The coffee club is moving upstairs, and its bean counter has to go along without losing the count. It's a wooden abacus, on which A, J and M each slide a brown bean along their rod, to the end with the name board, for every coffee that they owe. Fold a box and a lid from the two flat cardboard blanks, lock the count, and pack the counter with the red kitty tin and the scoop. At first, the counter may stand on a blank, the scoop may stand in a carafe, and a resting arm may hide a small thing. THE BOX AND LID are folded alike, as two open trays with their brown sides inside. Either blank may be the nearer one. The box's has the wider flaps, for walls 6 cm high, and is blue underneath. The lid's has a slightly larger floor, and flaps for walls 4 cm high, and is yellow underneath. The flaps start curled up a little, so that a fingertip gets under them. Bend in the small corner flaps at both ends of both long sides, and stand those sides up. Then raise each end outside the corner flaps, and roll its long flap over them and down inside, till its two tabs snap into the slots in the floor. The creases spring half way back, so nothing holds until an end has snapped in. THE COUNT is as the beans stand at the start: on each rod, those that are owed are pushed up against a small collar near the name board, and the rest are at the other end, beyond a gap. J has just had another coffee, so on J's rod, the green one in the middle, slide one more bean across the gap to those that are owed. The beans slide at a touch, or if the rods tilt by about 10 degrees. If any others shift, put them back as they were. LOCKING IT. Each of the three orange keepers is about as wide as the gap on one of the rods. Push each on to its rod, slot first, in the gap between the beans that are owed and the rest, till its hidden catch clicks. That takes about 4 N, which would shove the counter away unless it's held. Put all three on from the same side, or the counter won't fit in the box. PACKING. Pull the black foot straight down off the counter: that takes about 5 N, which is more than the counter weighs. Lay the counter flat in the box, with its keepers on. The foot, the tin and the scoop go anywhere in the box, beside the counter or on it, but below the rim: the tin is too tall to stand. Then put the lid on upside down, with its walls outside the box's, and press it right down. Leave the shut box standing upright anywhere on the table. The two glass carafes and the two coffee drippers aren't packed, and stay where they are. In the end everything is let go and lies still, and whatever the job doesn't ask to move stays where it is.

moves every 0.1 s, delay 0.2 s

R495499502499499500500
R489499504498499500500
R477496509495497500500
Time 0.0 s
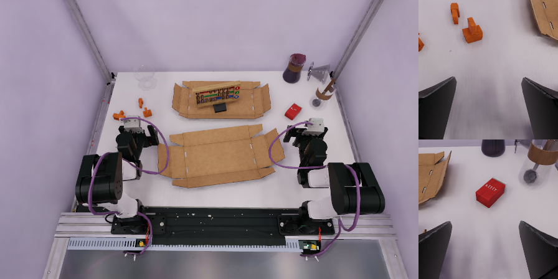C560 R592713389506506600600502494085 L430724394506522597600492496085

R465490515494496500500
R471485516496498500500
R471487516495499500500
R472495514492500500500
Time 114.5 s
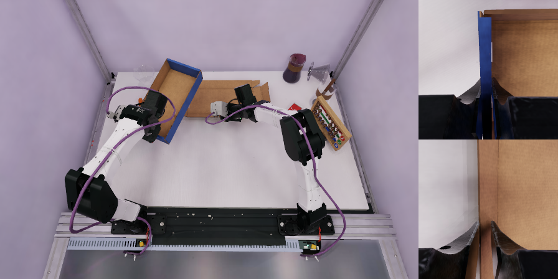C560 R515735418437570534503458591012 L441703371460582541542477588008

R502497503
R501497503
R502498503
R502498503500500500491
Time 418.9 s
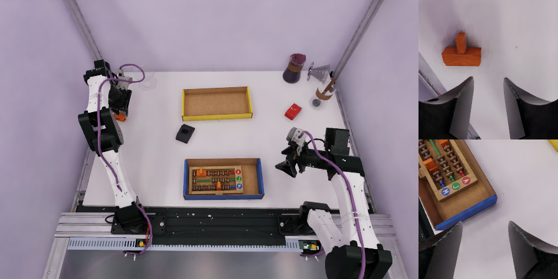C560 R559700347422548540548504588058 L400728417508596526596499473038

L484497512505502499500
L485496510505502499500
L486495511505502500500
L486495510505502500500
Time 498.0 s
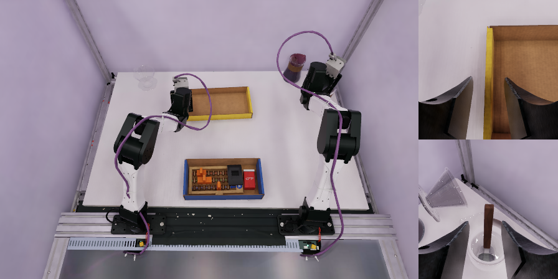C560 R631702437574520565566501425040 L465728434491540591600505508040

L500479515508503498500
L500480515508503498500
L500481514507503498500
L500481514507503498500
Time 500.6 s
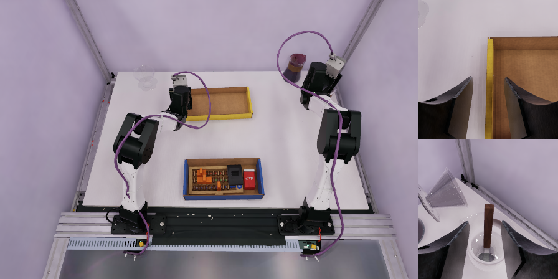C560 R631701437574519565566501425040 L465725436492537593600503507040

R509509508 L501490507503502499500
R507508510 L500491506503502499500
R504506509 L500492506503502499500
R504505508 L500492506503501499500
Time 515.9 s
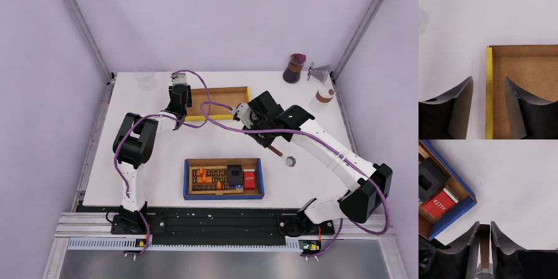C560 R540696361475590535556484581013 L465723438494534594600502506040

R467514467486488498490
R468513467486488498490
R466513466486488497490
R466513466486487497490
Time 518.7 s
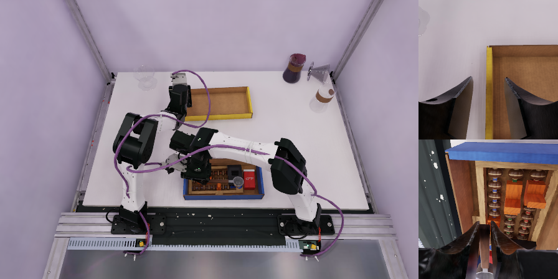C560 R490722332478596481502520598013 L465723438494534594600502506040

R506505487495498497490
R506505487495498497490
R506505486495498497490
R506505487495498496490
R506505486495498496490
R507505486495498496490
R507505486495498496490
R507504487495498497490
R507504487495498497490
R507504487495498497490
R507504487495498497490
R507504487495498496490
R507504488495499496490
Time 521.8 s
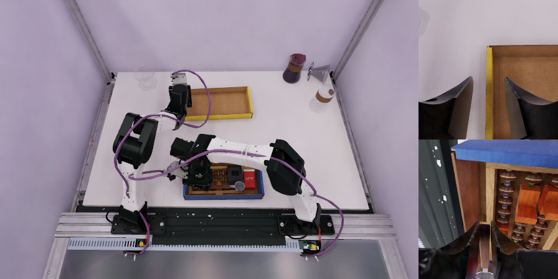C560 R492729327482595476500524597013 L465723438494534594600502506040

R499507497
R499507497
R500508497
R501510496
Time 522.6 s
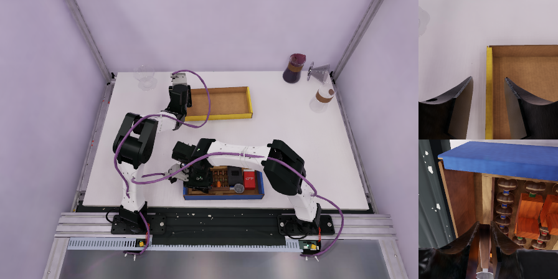C560 R492734327480595477499523597013 L465723438494534594600502506040

R502508496
R502508497
R502507497
R502507497
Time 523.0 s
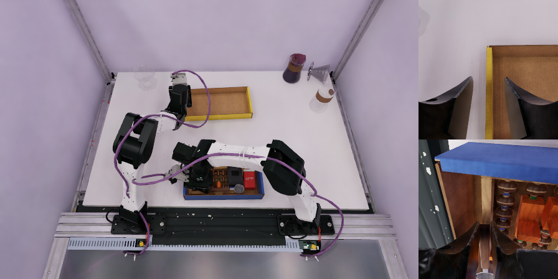C560 R492735327480595477499523597013 L465723438494534594600502506040

R502507497
R502507497
R502507497
R502507497
R502506497
R502504498
R501503498
R501503498
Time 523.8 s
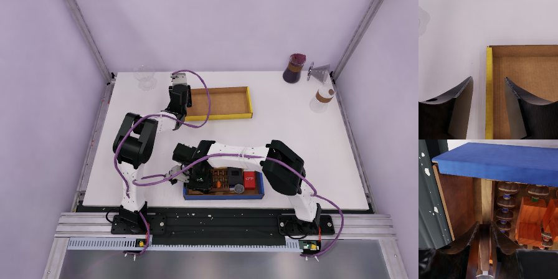C560 R492736327480595477499523597013 L465723438494534594600502506040

R501502498499500499509
R501501498
R501500498499500499514
R501499498499500499510
R501499499499500499507
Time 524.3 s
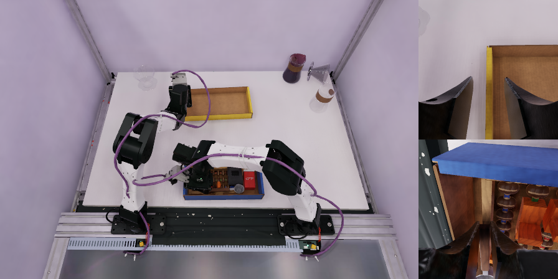C560 R492736327480595476499524597015 L465723438494534594600502506040

R501500502
R502485504
R504471505
R504471505
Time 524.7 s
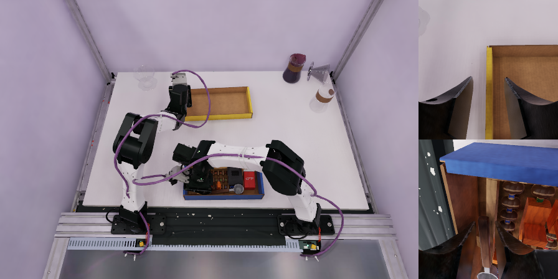C560 R492735326480595475499526597023 L465723438494534594600502506040

R505460507
R509453508
R515447511503503500500
R520444513504506501500
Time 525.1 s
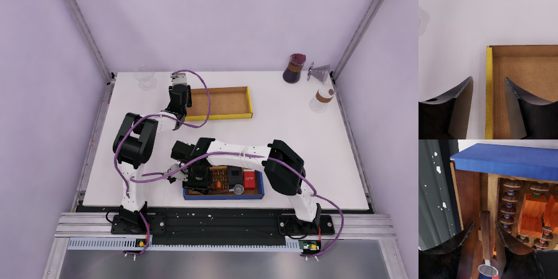C560 R491730326481595474499526597023 L465723438494534594600502506040

R532450517506513502500 L500506506
R539453522509519504500 L499512512
R544459526512524506500 L499518517
R546466527513527506500 L498523520
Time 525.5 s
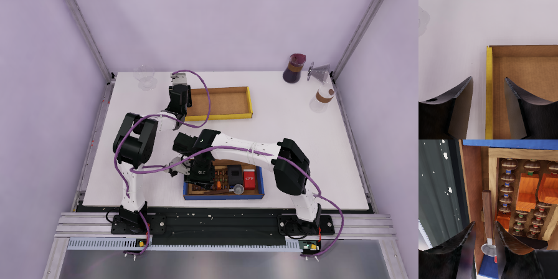C560 R497720329478595478505524597023 L465723438494534594600502506040

R542470530514528507500 L498525516
R539473531514528507500 L499522512
R538473532514528507500 L500517511
R538474532515528508500 L501515511
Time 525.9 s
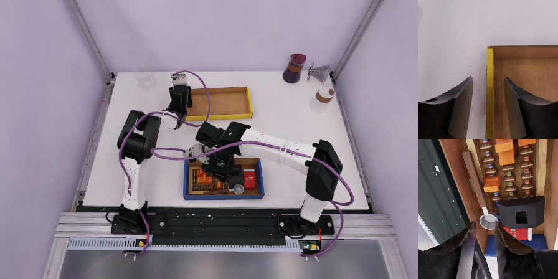C560 R512713335471595492527516595023 L465730442493536593600502506040

R539475532515529508500 L500510510
R540477532515529508500 L500506507
R540480532515529507500 L500502506
R540483533515529507500 L500502505
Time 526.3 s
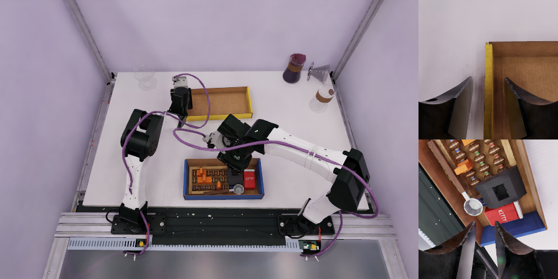C560 R523709341466594507547510588023 L465734443494535593600502506040

R541487532515529507500 L500502505
R542489532515529507500 L499503505
R542490533516529507500 L499503505
R541491533516528507500 L499503505
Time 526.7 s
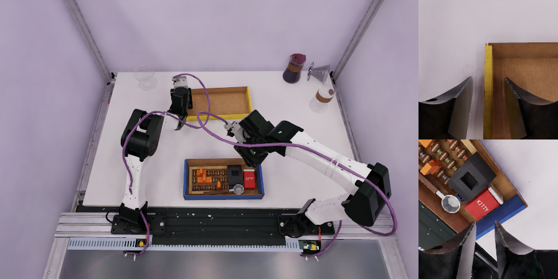C560 R536707348466591525567505574023 L465733443494535594600502506040

R540492534516528507500 L499503505
R541492534516528507500 L499503504
R528489527514521506500 L500503504
R526488526514520505500 L500503502
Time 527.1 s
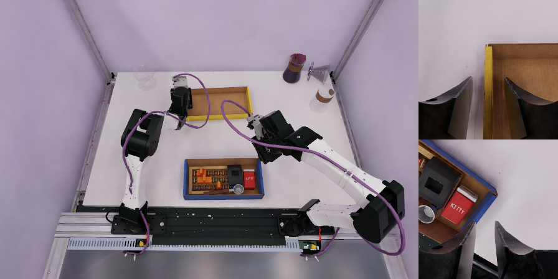C560 R551709355471586543585503552023 L465733444494534594600502506040

R524488525514518505500 L500503501
R526490524513519505500 L500503501
R522489520511516503500 L500503501
R518486519511514503500 L500502501
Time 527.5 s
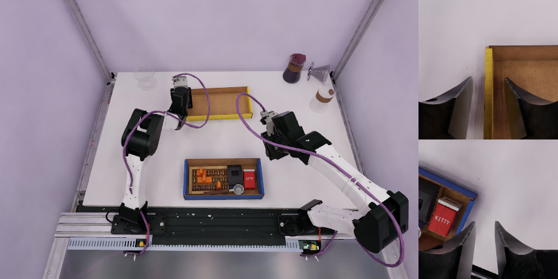C560 R558710360476582552592503538023 L465734444494534594600502506040

R515486518511512503500 L500503501
R517488516510512503500 L500503501
R517488515509512502500 L500503501
R515487515509511502500 L500503501
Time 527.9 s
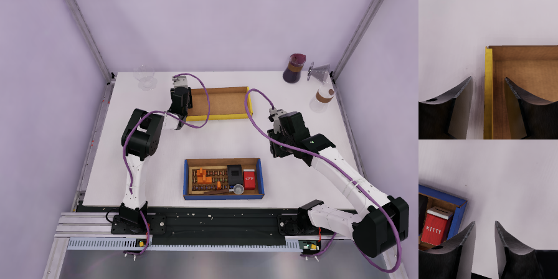C560 R561710362478579557595503531023 L465734444494534594600502506040

R515487514509510502500 L500503500
R515488513509510501500 L500503500
R515488513509510501500 L500503500
R511487512509509501500 L500503499
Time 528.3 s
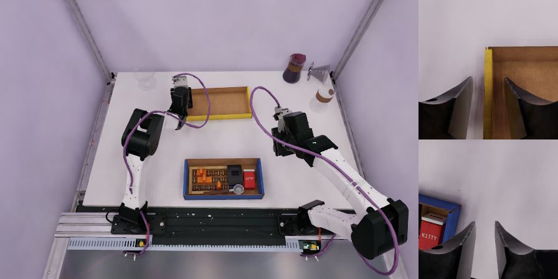C560 R565711364481578560597504525023 L465733445494533594600502506040

R510487511508507501500 L499503499
R508486509507506501500 L499503499
R508486509507506500500 L500503499
R506486508507505500500 L500503499
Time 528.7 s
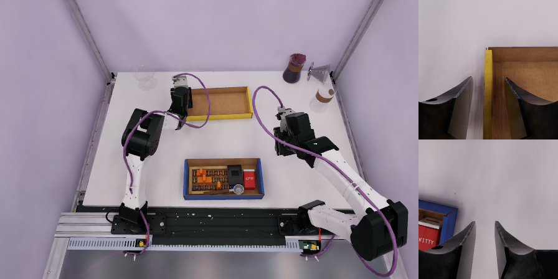C560 R566711365482577562597504522023 L465733445494533594600502506040

R506486508507505500500 L500503499
R506486508507505500500 L499503499
R507486508507505500500 L499503499
R507486508507505500500 L500503499
R507486508507505500500 L500503499
R506486508507505500500 L499503499
R506486507507505500500 L499503499
R505487507506505500500 L499503499
R505490506505504500500 L499503499
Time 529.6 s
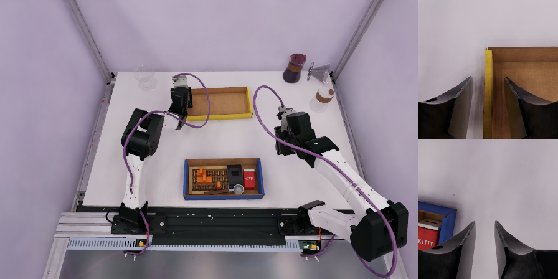C560 R567710365483575564598504521023 L465733445494533594600502506040

R505491506504504500500 L500503499
R504491506504504500500 L500503499
R504491505504503500500 L500503499
R504491505504503500500 L499503499
R504491506504503500500 L499503499
R503491505504503500500 L500503499
R504491505504503500500 L499503499
R504491505504503500500 L499503499
R504491505504503500500 L499503499
R504491505504503500500 L500503499
R504491505504503500500 L500503499
R504491505504503500500 L500503499
R504491505504503500500 L499503499
R503491505504503500500 L499503499
R503492505504503501500 L499503499
R502492505503502501500 L500503499
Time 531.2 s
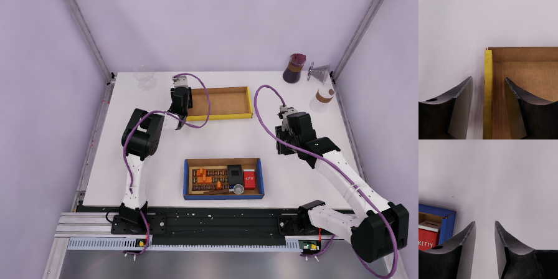C560 R567709366484575565598503520023 L465733445494533594600502506040

R502494504503502501500 L500503499499500500490
R502495503 L499503499499500500490
R501495503 L499503499499500500492
R501495503 L499503499
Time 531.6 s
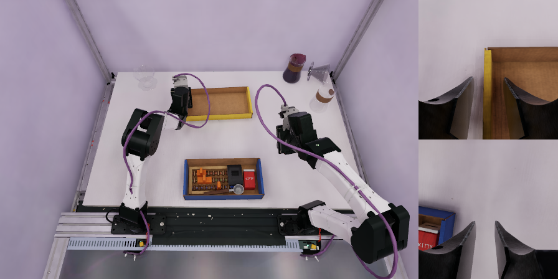C560 R568708366485574566598504519023 L465733445495533594600501505031

R501496503 L499503499
R501496503 L498503499
R501496503 L498503499499499501487
R501496503 L498503499499499501487
R501496503 L498503499499499501491
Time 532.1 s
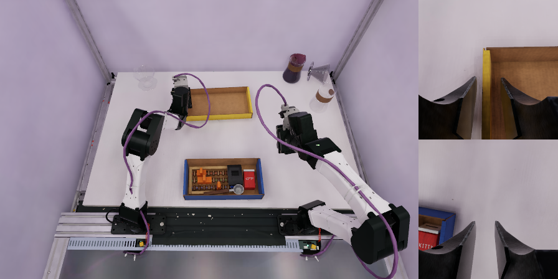C560 R568708366485573566598504519023 L466733445495533594600501505027

R501496502 L498503498
R501497502 L498503498
R501497502 L498503498
R501497501 L498503498498499501490
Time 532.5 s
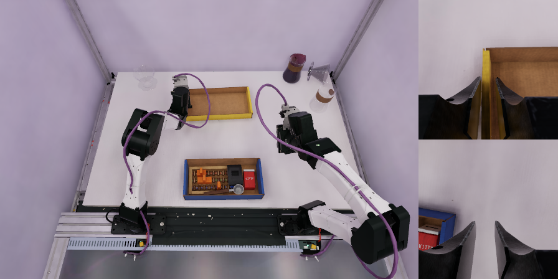C560 R568708366485573567598504518023 L466733445495533594600501504018

R500497501 L498503498498499501490
R500498501 L498503498498499501493
R500498501 L498503498
R500498501 L498503498
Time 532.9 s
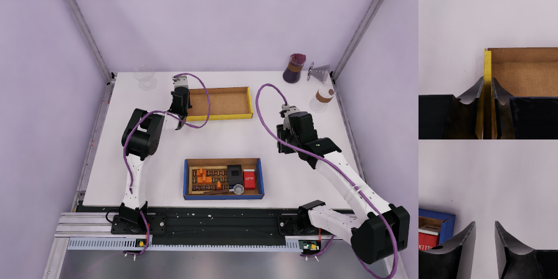C560 R568708367485573567598504518023 L466733445495533594600501505009

R500498501 L498503498
R500498500 L498503498498499501492
R500498500 L498503498499499501492
R500498500 L498503498499499500493
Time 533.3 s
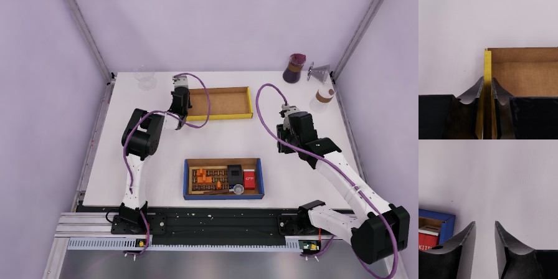C560 R568708367485573567598504518023 L466733445495533594600501505009

L498503498
L498503498
L498503498
L498503498
L498495498498499500493
L498487498496499500493
L498474498494499500493
L499461498492500500493
L499453491490500499493
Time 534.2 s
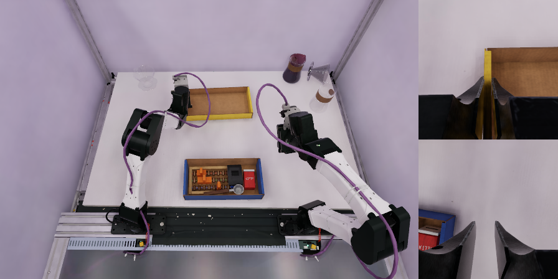C560 R568707367485572567598504517023 L466733445495535593600502505009

L500447487490500498493
L503450476487500497493
L506456468483501496493
L508466460480501495493
